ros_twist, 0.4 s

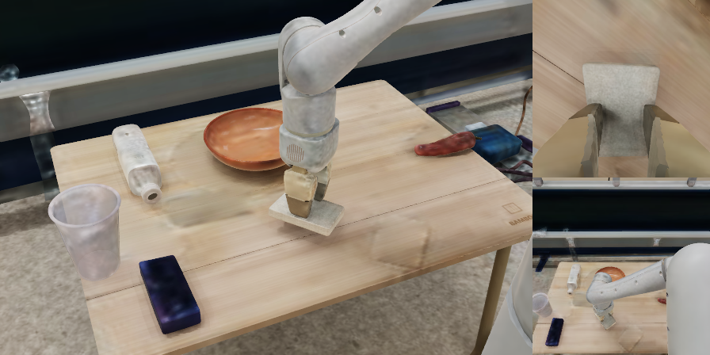R 457 68 53, -1 1 -100, 59 -81 -1, 50. Camera -232 442 665, 75 -33 -58, -40 -92 0

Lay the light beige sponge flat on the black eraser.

twist: {linear: {x: -0.002, y: 0.004, z: 0.001}, angular: {x: 0.00, y: 0.00, z: 0.00}}
gripper: {position: 0.048}
